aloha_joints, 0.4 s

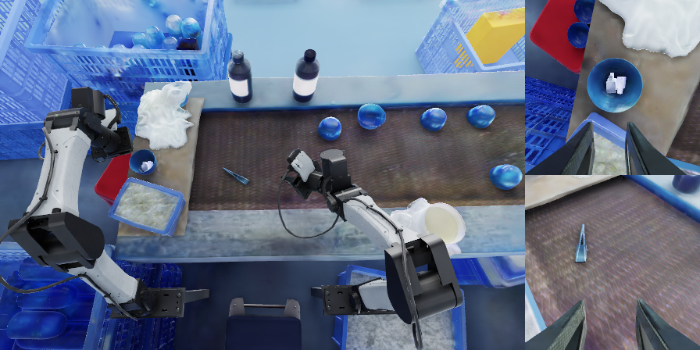R joints 16 92 45 4 -30 -24, 364 -117 135, 48 66 -58, 81 -59 0, 41. L joints 7 112 108 -71 -2 -8, 424 375 202, 24 7 -97, 27 -96 -1, 27. Camera 48 -44 918, 37 1 -93, -1 -100 -2
[0.130, 1.963, 1.878, -1.239, -0.040, -0.133, 0.28, 0.280, 1.600, 0.790, 0.078, -0.521, -0.416, 0.42]

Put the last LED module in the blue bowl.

[0.136, 1.971, 1.889, -1.273, -0.039, -0.136, 0.28, 0.280, 1.600, 0.790, 0.078, -0.521, -0.416, 0.43]
